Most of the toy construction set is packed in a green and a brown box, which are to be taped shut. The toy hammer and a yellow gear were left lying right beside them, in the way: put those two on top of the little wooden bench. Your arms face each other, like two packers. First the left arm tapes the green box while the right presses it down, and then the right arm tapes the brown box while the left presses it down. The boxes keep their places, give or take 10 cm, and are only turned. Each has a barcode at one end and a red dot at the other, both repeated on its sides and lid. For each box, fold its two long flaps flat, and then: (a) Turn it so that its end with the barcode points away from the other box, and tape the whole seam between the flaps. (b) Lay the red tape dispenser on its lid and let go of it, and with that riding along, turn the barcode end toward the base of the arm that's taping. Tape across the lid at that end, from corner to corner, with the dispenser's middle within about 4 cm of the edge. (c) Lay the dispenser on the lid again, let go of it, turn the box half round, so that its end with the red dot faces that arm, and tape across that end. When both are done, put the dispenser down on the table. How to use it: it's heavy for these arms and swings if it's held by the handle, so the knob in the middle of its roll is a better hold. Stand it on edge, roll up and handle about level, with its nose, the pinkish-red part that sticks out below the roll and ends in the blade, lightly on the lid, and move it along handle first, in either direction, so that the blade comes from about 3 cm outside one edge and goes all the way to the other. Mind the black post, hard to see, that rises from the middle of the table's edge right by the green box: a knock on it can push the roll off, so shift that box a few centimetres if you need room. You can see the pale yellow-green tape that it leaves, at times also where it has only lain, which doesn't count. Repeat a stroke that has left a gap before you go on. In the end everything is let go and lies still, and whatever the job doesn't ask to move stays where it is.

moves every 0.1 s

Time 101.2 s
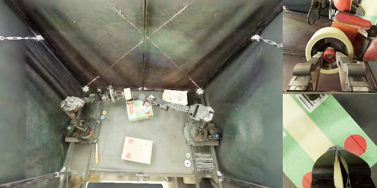C564 R505762352454586524547500588000 L468738367598496521507599487024

R503508497 L501489508502499496490
R503508497 L500490505502500497490
R503508497 L500493502
R503508497 L499496501
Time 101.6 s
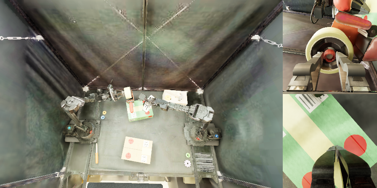C564 R505762352454586524547501588000 L469736369598494521509599489024

R503508497 L499497501
R503508497
R503508497
R503508497
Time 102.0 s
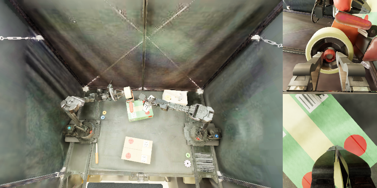C564 R505762352454586524547501588000 L468736369597493521509599489024

R503508497
R503508497
R503508497
R503508497
R503508497
R503508497
R503508497
R503508497
R503508497
R503508497
R503508497
R503508497
R503508497
R503508497
R503508497
R503508497
R503508497
R503508497
R503508497
R503508497
R503508497
R503508497
R503508497
R503508497
R503508497
R503508497
R503508497
R503508497 L499503499
R503508497 L499506498
R503508497 L498510496
R503508497 L497516495
R503508497 L499519486
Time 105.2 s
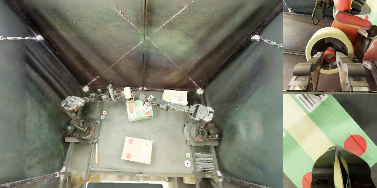C564 R505762352454586524547501588000 L468736368598492521510599492024

R503508497 L500518477497499501490
R503508497 L504514465497500501490
R503508497 L509510456
R503508497 L510510455497502501490
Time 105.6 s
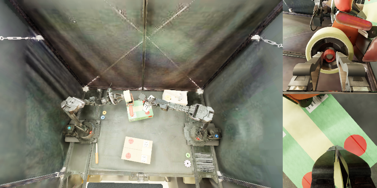C564 R505762352454586524547501588000 L468738362597491523511599492024

R503508497 L510510453497502502490
R503508497 L509510453497502502490
R503508497 L508511457497502503490
R503508497 L508511456497502503490
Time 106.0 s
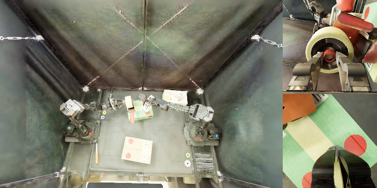C564 R505762352454586524547501588000 L472738348597490522512599491023

R503508497 L507511455497501503490
R503508497 L506511458498501503490
R503508497 L506511457498502503490
R503508497 L506510455498501503490
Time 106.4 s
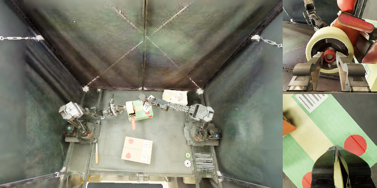C564 R505762352454586524547501588000 L475738335597490523513599491023

R503508497 L505510458498502503490
R503508497 L505509458498503503490
R503508497 L503508465498501503490
R503508497 L502506469499500503490
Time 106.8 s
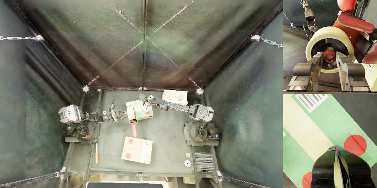C564 R505762352454586524547501588000 L477737322597490522513599489023

R503508497 L502506473499501503490
R503508497 L500508480500501504490
R503508497 L499509485500501504490
R503508497 L499509486500501504490
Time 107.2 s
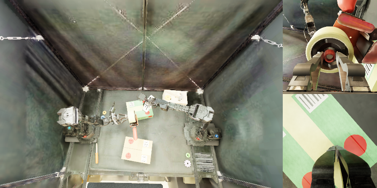C564 R505762352454586524547501588000 L478737317597490523512599489023

R503508497 L499509486500501503490
R503508497 L499509484500502503490
R503508497 L499509485500502503490
R503508497 L499509486501502504490
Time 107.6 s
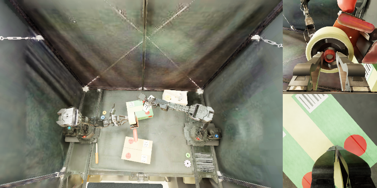C564 R505762352454586524547501588000 L479737314597490523512599488023

R503508497 L499509486501502504490
R503508497 L498509489501502503490
R503508497 L498509492500502503490
R503508497 L498508494501502503490
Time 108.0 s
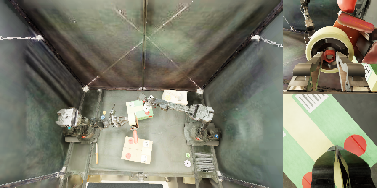C564 R505762352454586524547501588000 L479737312597490523512599488023

R503508497 L498510494501502503490
R503508497 L498510494501502503490
R503508497 L498509494501502503490
R503508497 L498509495501502504490
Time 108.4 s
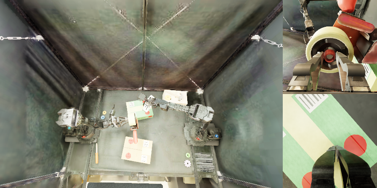C564 R505762352454586524547501588000 L479737312597491522512599489023

R503508497 L499508497500501503490
R503508497 L499505498
R503508497 L500503499
R503508497
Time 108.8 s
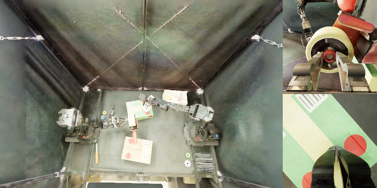C564 R505762352454586524547501588000 L479739311597493521509599489023

R503508497
R503508497
R503508497
R504502497 L500486500501500500490
R504497497 L500474500
R506491497499502498514 L501465501508499502490
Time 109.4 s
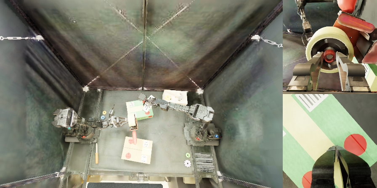C564 R506762351455586524547501588000 L478737311598495521508599489023

R508485496498504498506 L502465502515499503490
R509483495498508500506 L506467504519499505490
R509481495498511501500 L508468506520499505490
R511482495498513502509 L510470510520498506490
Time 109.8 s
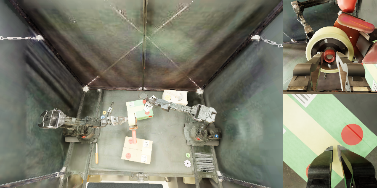C564 R510760350460588524558504582009 L479728311598500520497599513023

R514486494498513501507 L512472512520498506490
R515489493498513501510 L514474513520498508490
R515491493498513501507 L515474514520498508490
R515492493498513501510 L516476515519498509490
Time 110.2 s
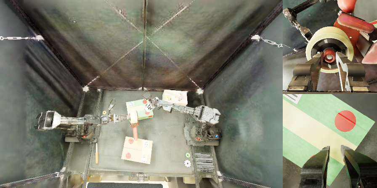C564 R515758348465590527571507570021 L482724314597508522485592537023

R516493494498512501507 L516477516518499510490
R516493494498512500510 L516478517518500510490
R516493494498513500507 L516478517518500510490
R515494493497513501510 L516477517519501511490
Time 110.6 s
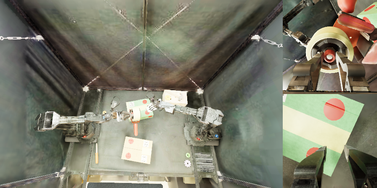C564 R521758345469591529582510556033 L487721318596518523471578555023

R515495493497513501507 L517479516518502512490
R516495494498513501509 L517482517517502512490
R516495494498513500506 L517481518518503512490
R516496493498512500510 L517482518517503513490
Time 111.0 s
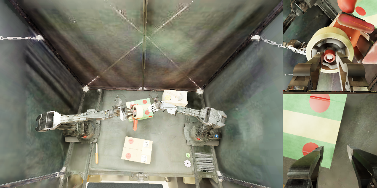C564 R526757343474592529591513540044 L491719323592531523462560571023

R516496494498512500507 L517481518517504513490
R516496494497513500508 L517481518517505513490
R516496494497513500505 L516481518517506513490
R517496494497513500500 L516482518515506513490
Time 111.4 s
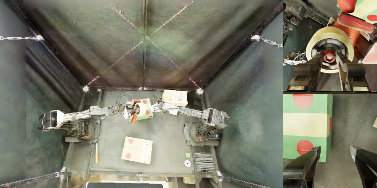C564 R532757341479593529596514524053 L496718327587544523459535584023

R517497494498513500500 L516483518514506513490
R517498493497513500500 L515486517513507513490
R516498493497513500500 L515487517513508514490
R516497493497513500500 L513492516512508514490
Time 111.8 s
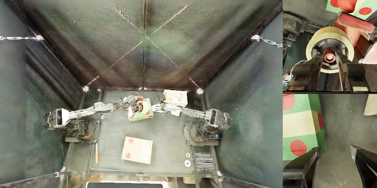C564 R537757339483595528599515508053 L499718331580555522463517591023

R517498494497513500500 L511494515511509514490
R517499493497513499500 L509498513511510515490
R517499494497513499500 L507499511510510515490
R515499495497511499500 L505499509509511514490
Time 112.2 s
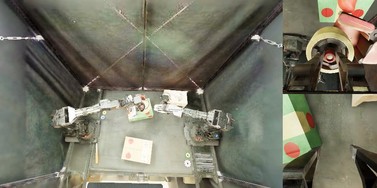C564 R542757337488596526598515491053 L502722333570569519475499597023

R512498496498509500500 L504500507508512514490
R508499499499505500500 L503501507507512514490
R505499500 L502501506507512514490
R503500501 L502500506507513513490
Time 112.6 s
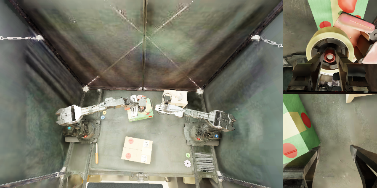C564 R544757335490596525598515484053 L502728333557581514493488599023

R502499502 L501501506506513514490
R502499502 L502501504505514514490
R502499502 L501501505505514514490
R502499502 L501501504504515513490
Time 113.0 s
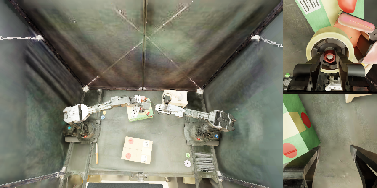C564 R545757335490596525598515484053 L502734334540591509517483597023

R502500502 L502500503503515512490
L502501504502516511490
L501502503501518510490
L501502503499518510490
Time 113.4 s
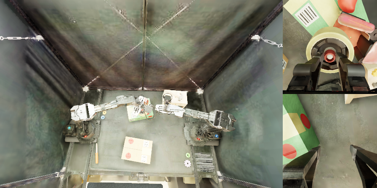C564 R545757336490596525598514484053 L502740333525597503542486590023

L501503503498517510490
L500502505497516510490
L500501505497516511490
L500501505499511510490
